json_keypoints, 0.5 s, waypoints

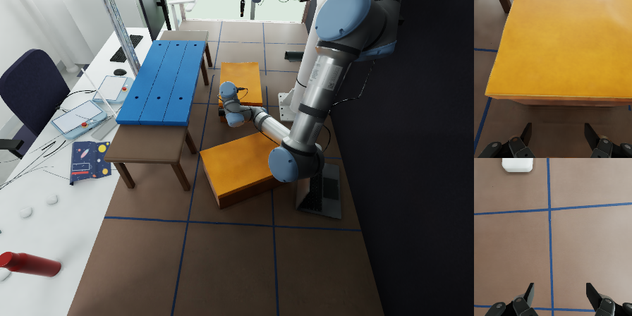R 393 -839 202, 3 9 -100, -5 -99 -9, 87. L 425 195 93, -5 -38 -92, -100 -4 7, 88. Camera 378 1113 1013, 1 -56 -83, -100 -3 1
{"right": {"points": [388.8, -849.1, 321.0, 395.7, -785.5, 206.2, 390.2, -892.0, 196.8]}, "left": {"points": [431.8, 241.6, 203.3, 371.7, 193.5, 96.7, 478.9, 197.5, 88.8]}}

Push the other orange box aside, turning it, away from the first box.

{"left": {"points": [441.4, 221.4, 197.6, 383.2, 156.2, 99.4, 490.6, 158.8, 93.0]}}
